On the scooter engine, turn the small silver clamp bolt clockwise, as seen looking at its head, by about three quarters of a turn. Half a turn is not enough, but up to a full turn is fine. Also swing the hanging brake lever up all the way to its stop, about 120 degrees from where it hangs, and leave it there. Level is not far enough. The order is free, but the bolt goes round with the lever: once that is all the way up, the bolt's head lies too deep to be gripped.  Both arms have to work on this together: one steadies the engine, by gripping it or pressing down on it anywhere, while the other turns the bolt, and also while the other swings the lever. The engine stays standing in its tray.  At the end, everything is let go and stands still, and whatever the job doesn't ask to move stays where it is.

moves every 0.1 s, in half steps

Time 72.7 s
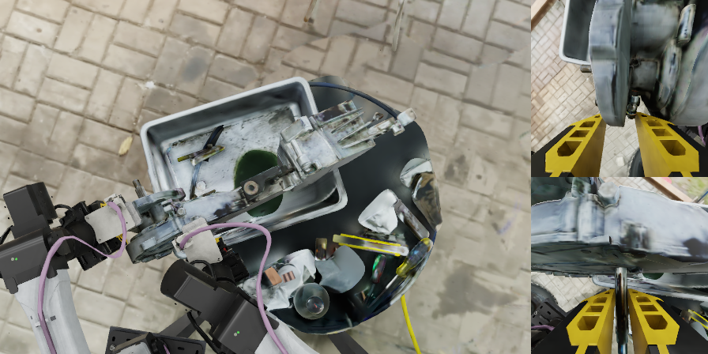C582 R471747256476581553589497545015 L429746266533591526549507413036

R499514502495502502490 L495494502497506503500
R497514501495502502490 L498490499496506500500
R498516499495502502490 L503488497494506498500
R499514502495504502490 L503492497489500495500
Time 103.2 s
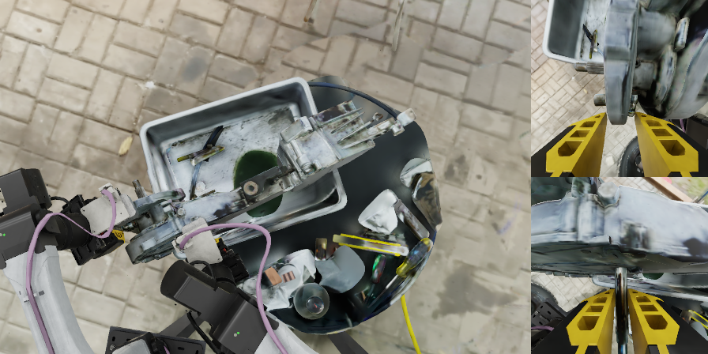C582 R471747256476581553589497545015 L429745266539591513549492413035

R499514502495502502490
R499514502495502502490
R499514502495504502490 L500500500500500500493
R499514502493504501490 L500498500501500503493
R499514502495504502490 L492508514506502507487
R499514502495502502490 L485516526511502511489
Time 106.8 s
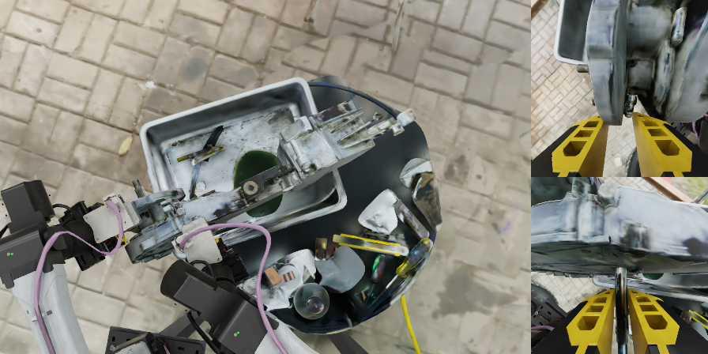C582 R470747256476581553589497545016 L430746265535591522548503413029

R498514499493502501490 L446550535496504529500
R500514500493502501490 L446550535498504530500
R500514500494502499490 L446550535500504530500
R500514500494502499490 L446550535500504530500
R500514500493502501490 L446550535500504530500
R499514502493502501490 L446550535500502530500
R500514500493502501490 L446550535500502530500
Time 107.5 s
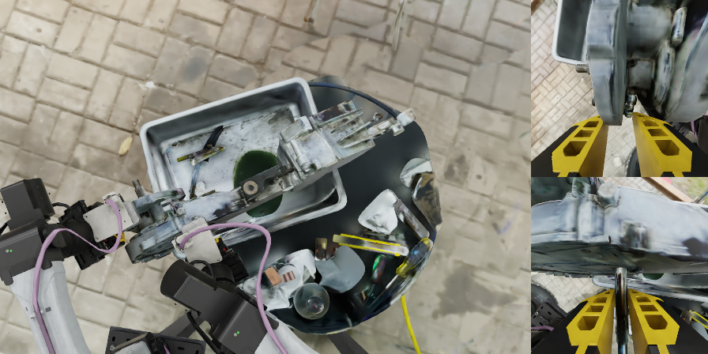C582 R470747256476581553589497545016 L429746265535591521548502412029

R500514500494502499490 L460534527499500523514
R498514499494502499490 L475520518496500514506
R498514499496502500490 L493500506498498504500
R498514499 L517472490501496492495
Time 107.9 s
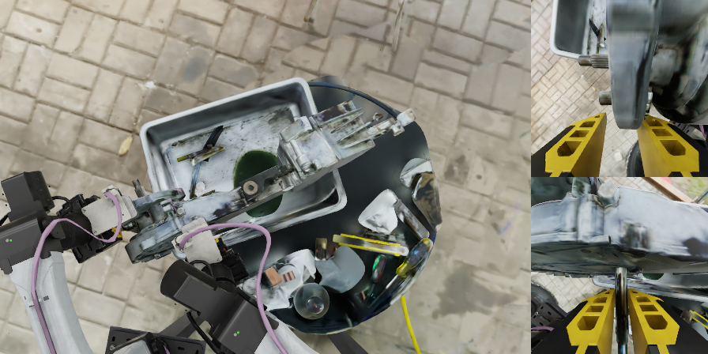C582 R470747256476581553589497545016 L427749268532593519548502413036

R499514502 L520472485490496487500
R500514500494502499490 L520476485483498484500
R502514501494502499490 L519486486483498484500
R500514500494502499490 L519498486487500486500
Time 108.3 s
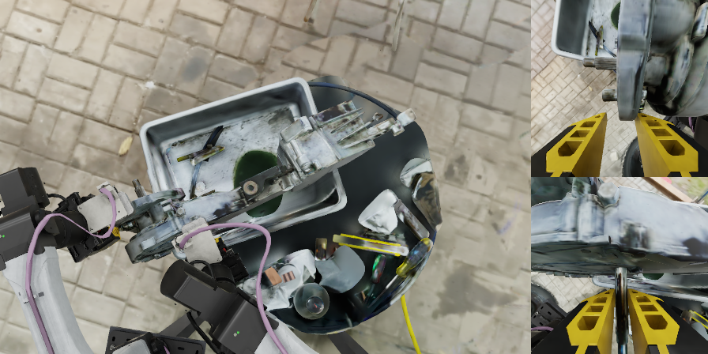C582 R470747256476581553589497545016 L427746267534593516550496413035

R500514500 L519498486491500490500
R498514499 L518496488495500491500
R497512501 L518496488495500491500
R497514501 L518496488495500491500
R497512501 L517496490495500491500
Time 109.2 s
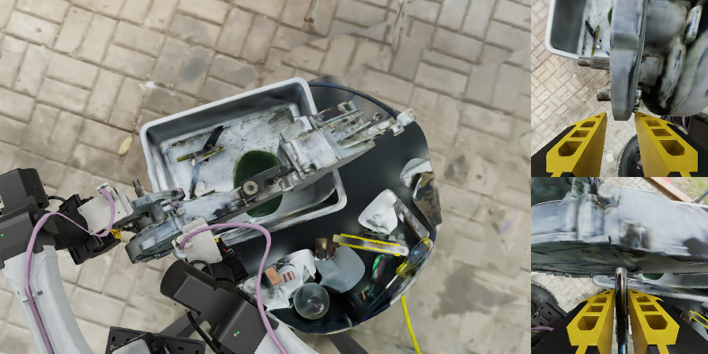C582 R470747256476581553589497545016 L428746266536592514551493414035

R496514498 L510498498
R497512501 L503498497
R497512501 L498498495502502496500
R497514501 L495498496
R497512501 L500498496
R497512501 L501500494
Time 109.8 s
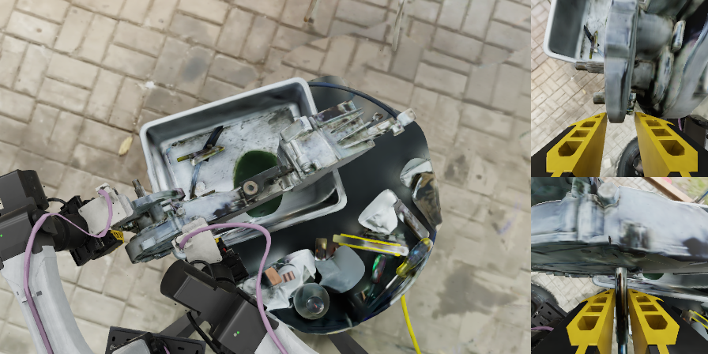C582 R470747256476581553589497545016 L429745265541590514551490414035

R497512501 L496504498499504506500
R497512501 L497506503499504508500
R497512501 L495506502501502509500
R497514501 L492506503501502509500
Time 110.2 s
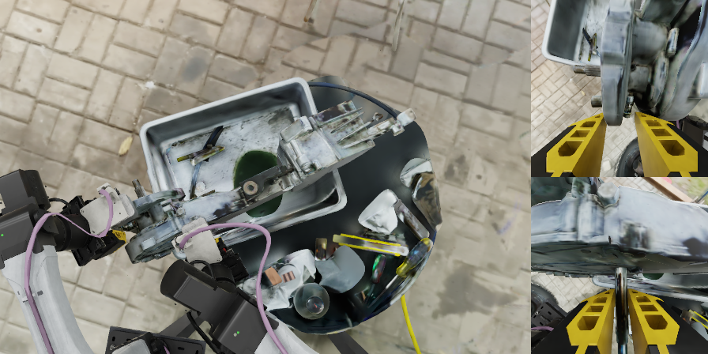C582 R470747256476581553589497545016 L431744265542590513550489414035

R497512501 L488506502501502509500
R497514501 L488506502500502511500
R497514501 L488506502502502512500
R497514501 L486506503502502512500
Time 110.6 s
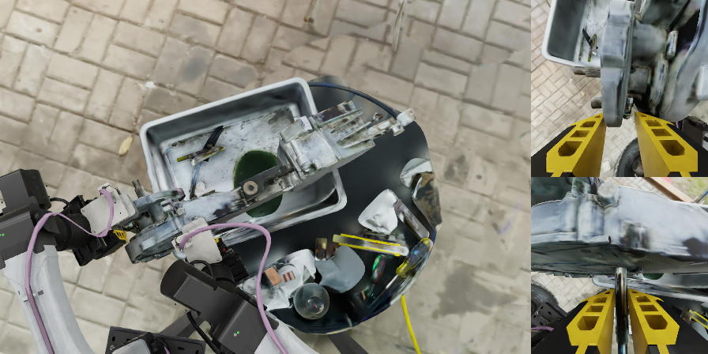C582 R470747256476581553589497545016 L431744265542590513550489414035

R498514499 L486506503502502512500
R498514499 L487506501501502509500
R498514499 L488506502501502509500
R497514501 L491504501501502507500
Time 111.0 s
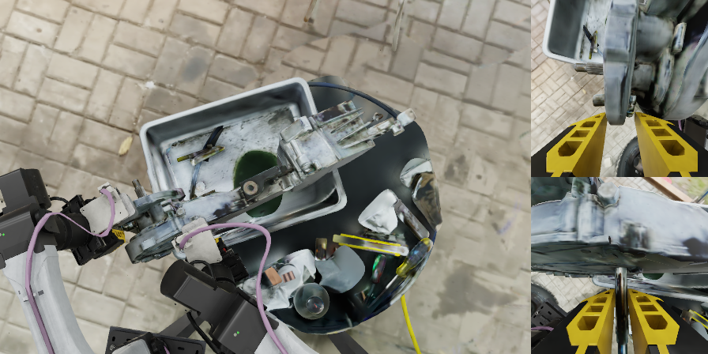C582 R470747256476581553589497545016 L430745266539591513551491414035

R498514499 L494502499
R497514501
R497514501
R499514502
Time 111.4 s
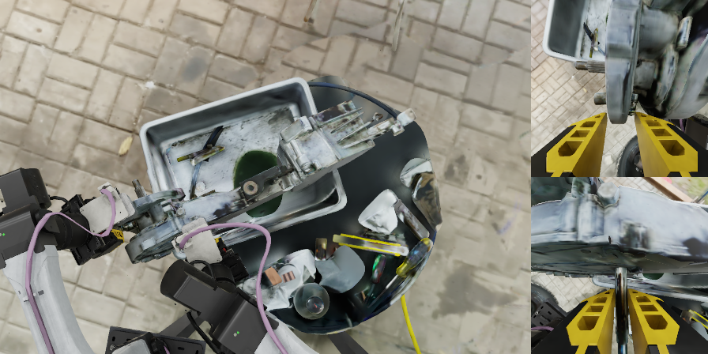C582 R470747256476581553589497545016 L429745266538592513550491414035

R497514501
R497514501
R498514499
R498514499 L503498499501500498493
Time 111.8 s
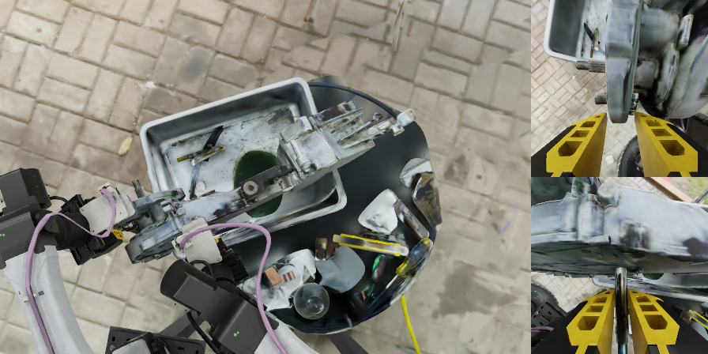C582 R470747256476581553589497545016 L429745266538592513550492414033

R498514499 L503500499501500498493
R499514502 L495508511505500504487
R499514502 L489514521509502508490
R497514501 L484518528511502511493
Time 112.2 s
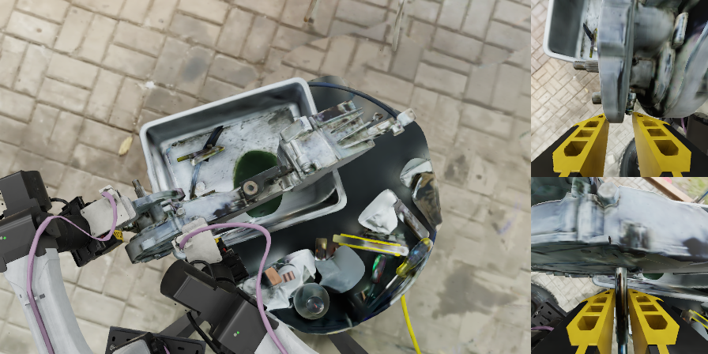C582 R470747256476581553589497545015 L429745265537592514549493413028

R498514499 L481522529509502510493
R498514499 L480526533508502512490
R497514501 L478528536510502513490
R499514502 L473530538515504520490
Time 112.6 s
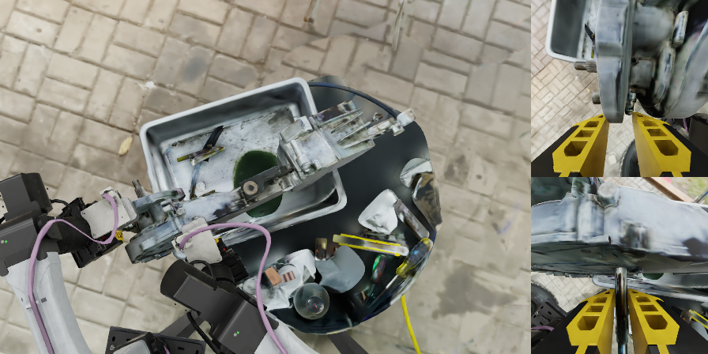C582 R470747256476581553589497545016 L429745265536592516549496413028

R499514502 L467532542520506524490
R497514501 L466530544520506524490
R498514499 L465528546522506525490
R498514499 L465528546525506528490
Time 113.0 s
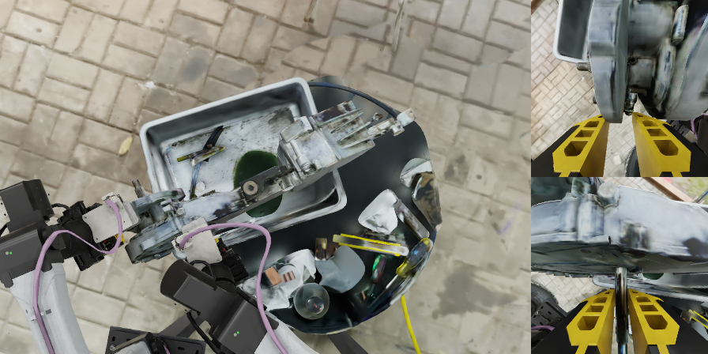C582 R470747256476581553589497545016 L429745265533591523549504413028

R497514501 L465528546521506527490
R499514502 L465526546516506524490
R499514502 L466526544511506520490
R498514499 L466526544511506520490
R498514499 L466526544511506520490
R498514499 L466526544511506520490
R499514502 L466526544511506520490
R498514499 L466526544511506520490
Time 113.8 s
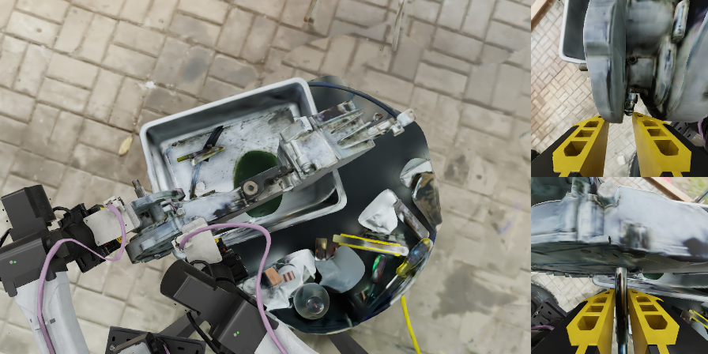C582 R470747256476581553589497545016 L429746265532591526549508413029

R498514499 L471518533503506512514
R498514499 L475512524496508505508
R499514502 L481504514487508494505
R499514502 L498488495481508483500
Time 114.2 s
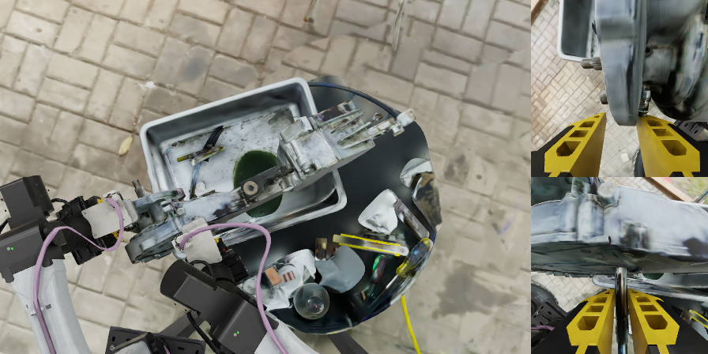C582 R470747256476581553589497545016 L426747268531592523545507411037

R498514499 L501484492485504485500
R498514499 L505488498490502487500
R498514499 L517492512493500491500
R499514502 L525490522495500491500
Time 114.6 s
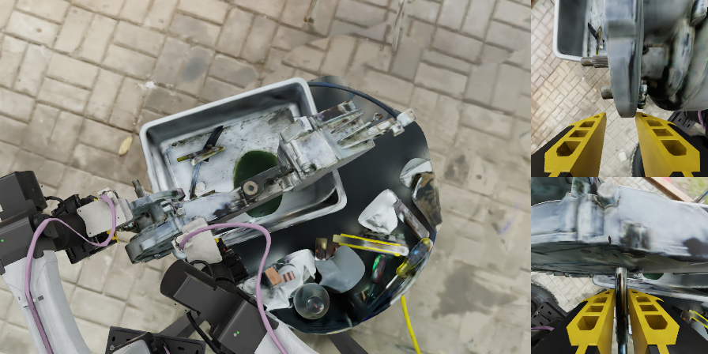C582 R470747256476581553589497545016 L426746268533593518543503410037

R499514502 L529484528497498492500
R499514502 L533482529497498492500
R498514499 L533478529498496490500
R498514499 L540474534501496487500
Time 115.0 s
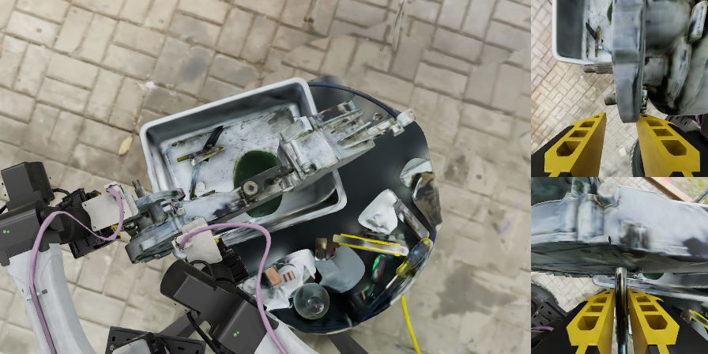C582 R470747256476581553589497545016 L427745269531594515542501409037

R498514499 L538476534502496486500
R500514500 L538480534504496485500
R500514500 L539486536505496483500
R500514500 L539492536506496481500
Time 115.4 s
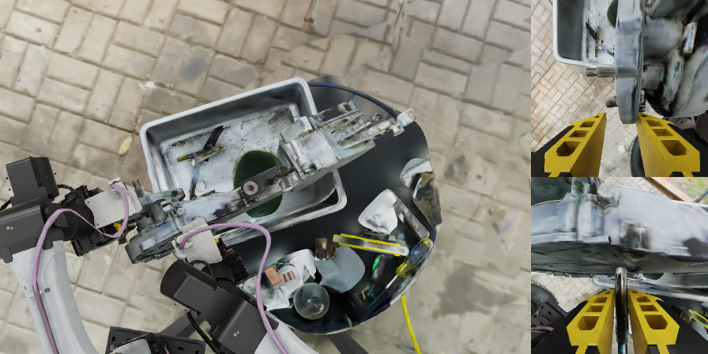C582 R470747256476581553589497545016 L429743269529595514543500410037

R498514499 L541492537506498481500
R498514499 L544494539508498482500
R500514500 L543494538508498482500
R499514502 L538496538507498483500
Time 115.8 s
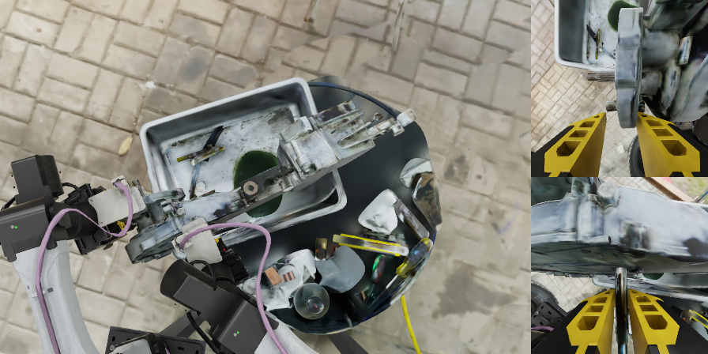C582 R470747256476581553589497545016 L431742270529595514544500410037

R499514502 L534498536507500483500
R498514499 L531498535507500483500
R498514499 L529498534507500483500
R498514499 L528498532505500483500
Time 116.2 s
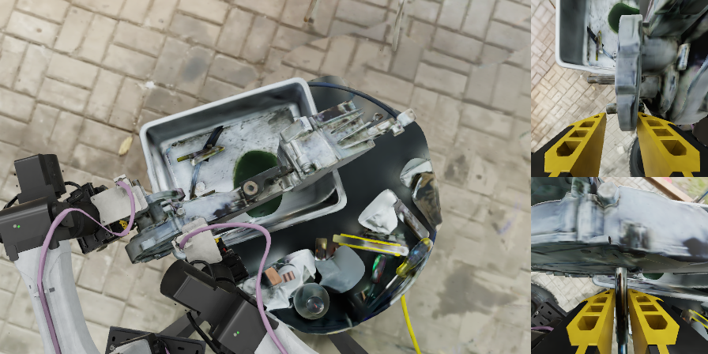C582 R470747256476581553589497545016 L431742270529595514544500410037

R499514502 L526500531505500483500
R499514502 L525498533507500483500
R499514502 L526498531505500483500
R498514499 L506496511507498483500
R498514499 L485494489507498483500
R498514499 L485494489507500483500
R499514502 L470490474510498491500
R499514502 L466488464514498497500
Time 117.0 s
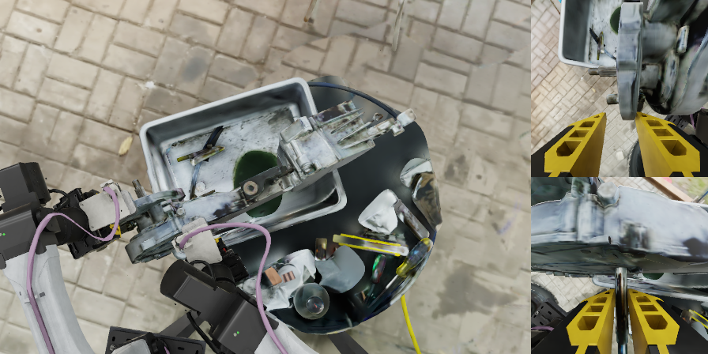C582 R470747256476581553589497545016 L427742268533593518546501411037

R499514502 L477488468512498498500
R498514499 L481496468511500496500
R498514499 L486506472508502492500
R498514499 L483514469506502492500
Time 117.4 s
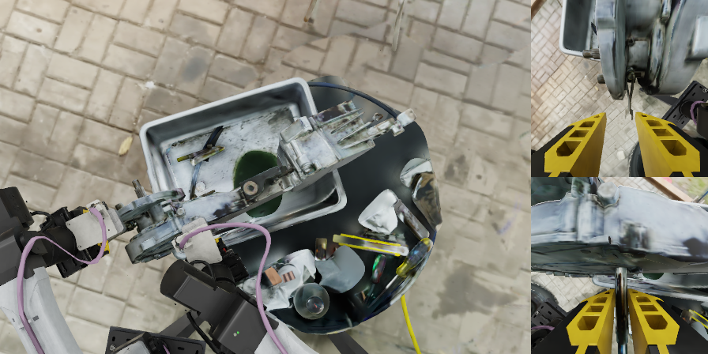C582 R470747256476581553589497545015 L422742262532592522547505412037

R499514502 L484508476508502492500
R499514502 L492504483508502492500
R499514502 L499500491507502494500
R500514500 L500500496505502493500
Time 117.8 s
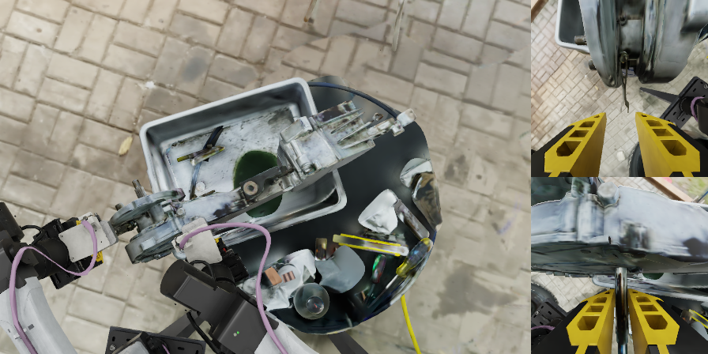C582 R470747256476581553589497545015 L420743258532592524547506412037

R498514499 L497502497504502495500
R498514499 L492502494502500494500
R500514500 L492504492502498494500
R499514502 L492504492502498494500
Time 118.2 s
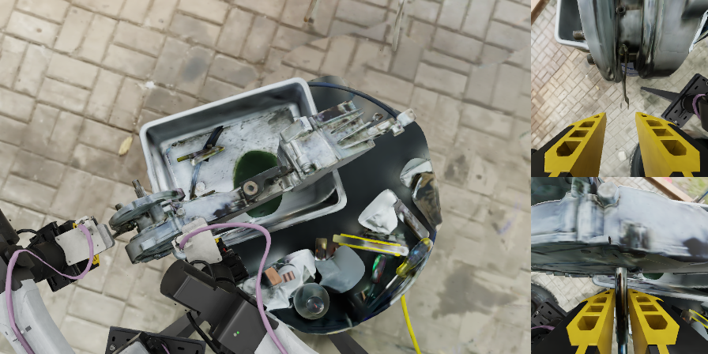C582 R470747256476581553589497545015 L418744257532592524546507412037

R499514502 L496504494502500494500
R500514500 L501500498502500494500
R498514499 L502498501502500494500
R498514499 L504498502502498494500
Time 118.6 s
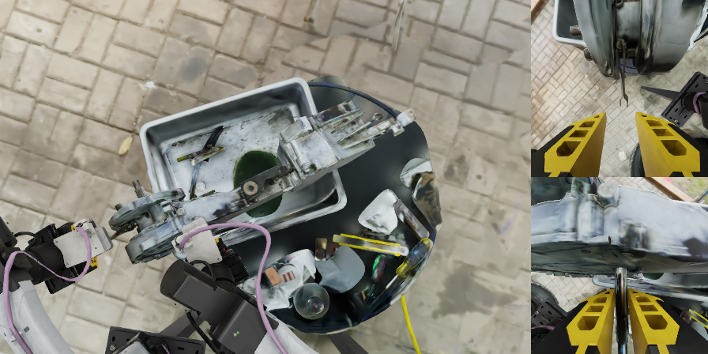C582 R470747256476581553589497545015 L417744256532592524546507411037

R500514500 L504498502502498494500
R499514502 L504498502501498494500
R499514502 L504498502501498494500
R500514500 L504498502
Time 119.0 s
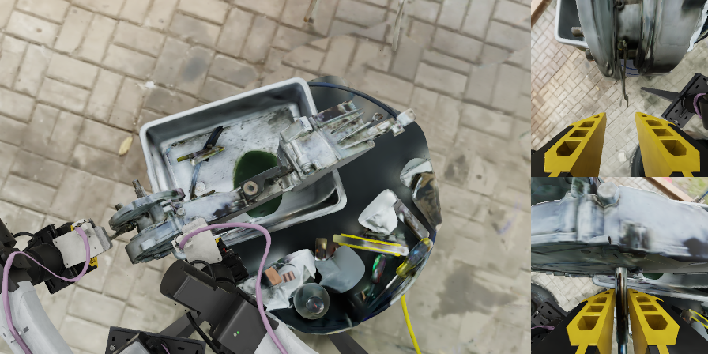C582 R470747256476581553589497545015 L417744257533591525546508412037

R498514499
R500514500
R500514500
R499514502
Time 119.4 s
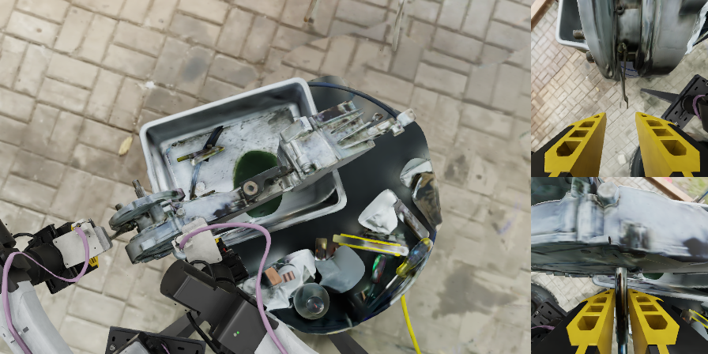C582 R470747256476581553589497545015 L418744257534590526547507412037

R500514500
R500514500
R498514499
R500514500
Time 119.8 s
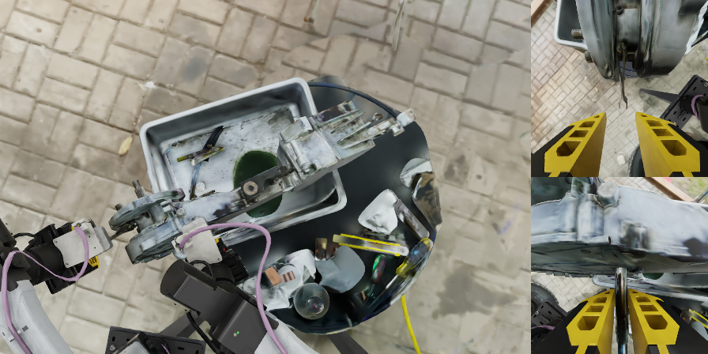C582 R470747256476581553589497545015 L418744256535590525547506412037

R500514500
R499514502
R500514500
R500514500 L501518503501502494500
R500514500 L504536502498504488500
R500514500 L504540502499504487500
R499514502 L506544502499506487500
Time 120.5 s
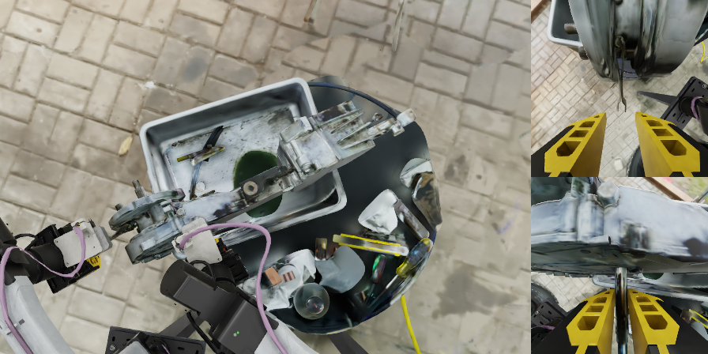C582 R470747256476581553589497545015 L418748256539589523547502412037

R500514500 L505538504503506488500
R500514500 L505538504502506490500
R500514500 L505534504502506490500
R500514500 L505528504501506492500
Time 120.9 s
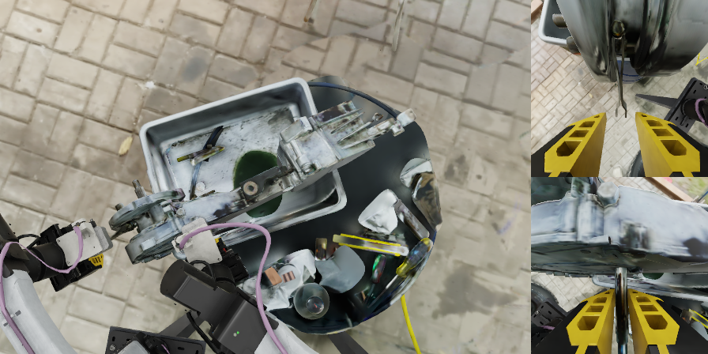C582 R470747256476581553589497545015 L418753256544587522545500411037

R500514500 L505524504502504494500
R498514499 L506524502502504494500
R500514500 L506526501
R499514502 L506528501
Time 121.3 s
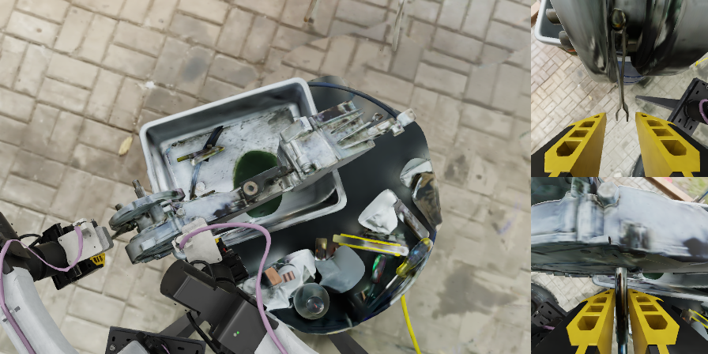C582 R470747256476581553589497545015 L419755257546586522544499410037

R499514502 L506524501
R500514500 L506516502
R498514499 L504510502
R500514500 L504510500
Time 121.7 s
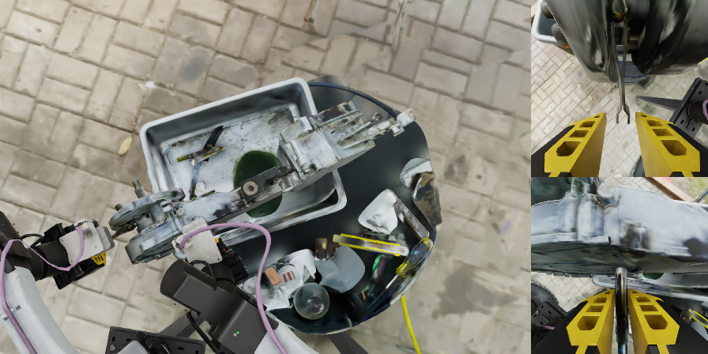C582 R470747256476581553589497545015 L419756257546586523544500410037

R499514502 L507510499
R499514502 L507510499
R500514500 L505508498
R500514500 L504504500
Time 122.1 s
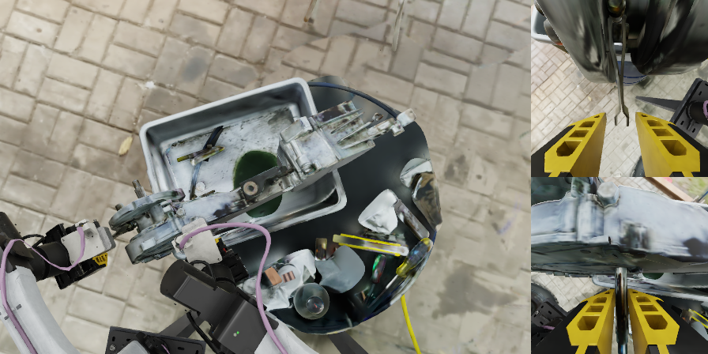C582 R470747256476581553589497545015 L419757257547585522544499410037

R499514502
R499514502
R498514499
R498514499
R498514499
R499514502 L500500500501500498476
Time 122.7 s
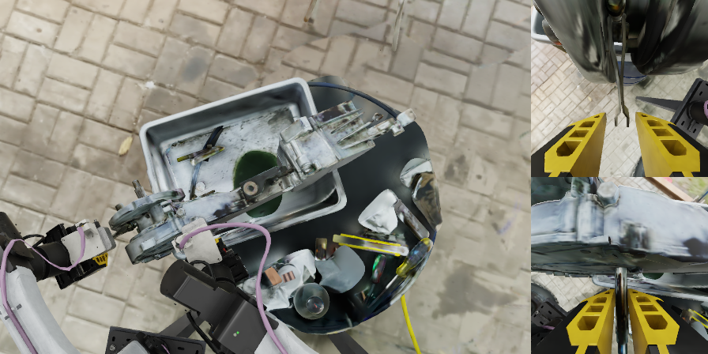C582 R470747256476581553589497545015 L419758257547585522544499410031

R499514502 L500500500501500498476
R499514502 L500500500501500498487
R499514502
R499514502
R499514502
R498514499 L499500502502500501507
R498514499
R500514500 L496490500
R499514502 L491480501499500502500
R499514502 L488464497498500504500
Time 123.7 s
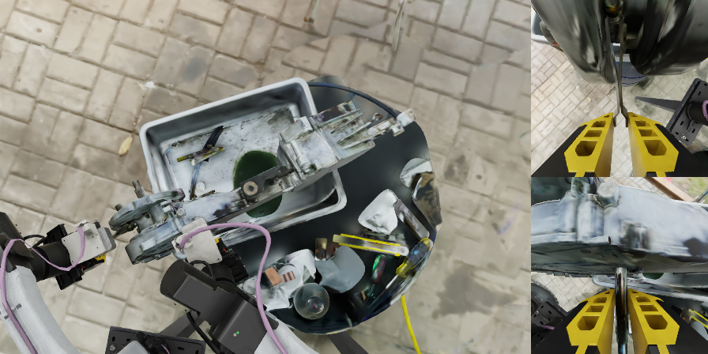C582 R470747256476581553589497545016 L419757257548585521543498410016

R499514502 L483448495499500508500
R499514502 L483436495503494514500
R500514500 L485430496507490518500
R498514499 L489430500513488521500
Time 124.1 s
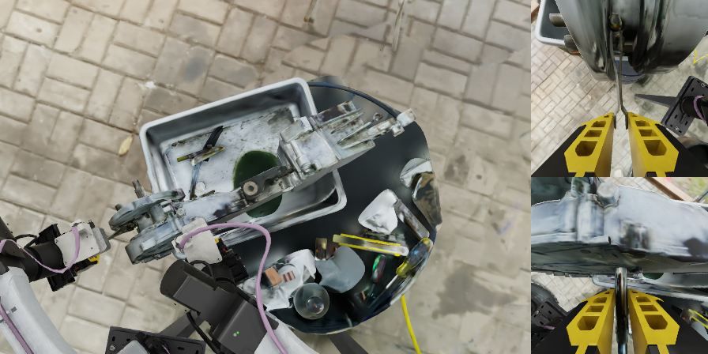C582 R470747256476581553589497545016 L418751256545587521543500410016

R498514499 L493424501516486524500
R499514502 L499422506518484523500
R499514502 L505424509520484519500
R499514502 L510426513519484517500
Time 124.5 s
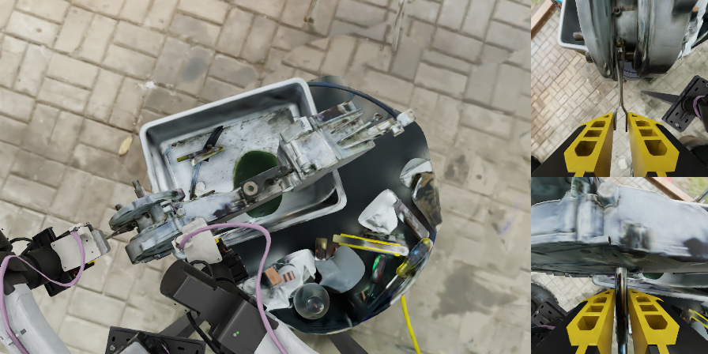C582 R470747256476581553589497545016 L418743256536589528546509412017

R498514499 L515428515519484512500
R499514502 L518432519518484508500
R499514502 L522436520518484503500
R499514502 L523440523518484499500
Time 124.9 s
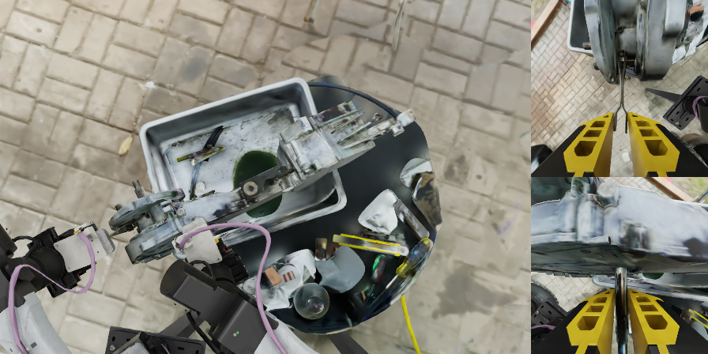C582 R470747256476581553589497545016 L420738257530590531547514413017

R498514499 L525442524519484497500
R498514499 L523448523518486494500
R499514502 L522452520518486493500
R499514502 L520456519517488492500
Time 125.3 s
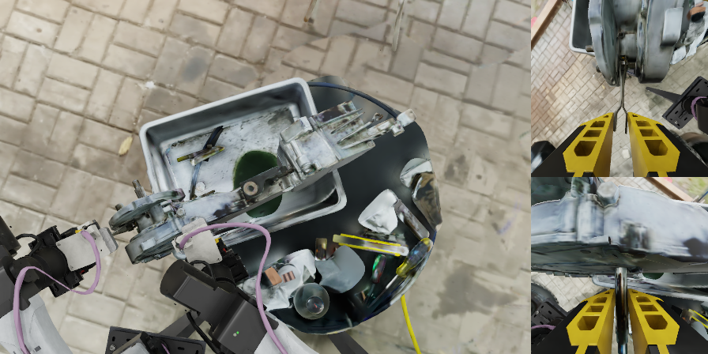C582 R470747256476581553589497545016 L420737257528591531547515413017

R499514502 L518458519517488490500
R498514499 L518458519517488490500
R498514499 L518458519517488490500
R500514500 L516460518517490492500
